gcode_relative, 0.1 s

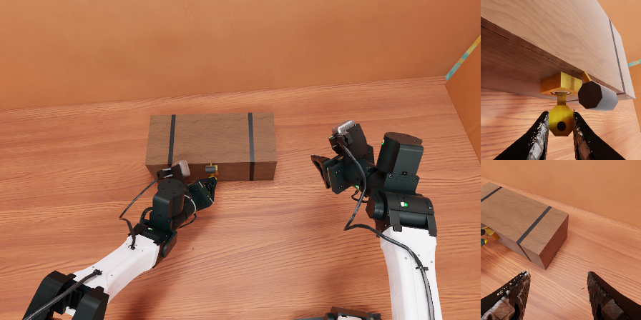R 359 -244 280, 74 36 -57, 44 -90 -1, 50. L 383 27 113, 69 -53 -50, -4 -71 70, 25. Camera 62 -36 909, 43 -3 -90, -9 -100 -1

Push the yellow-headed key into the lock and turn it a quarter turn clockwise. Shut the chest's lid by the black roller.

T1 G91 G1 X0.0 Y0.0 Z0.0 A0.0 B0.0 C0.0 S49.9
T2 G91 G1 X-0.5 Y0.0 Z0.3 A3.9 B-0.3 C0.0 S0.0
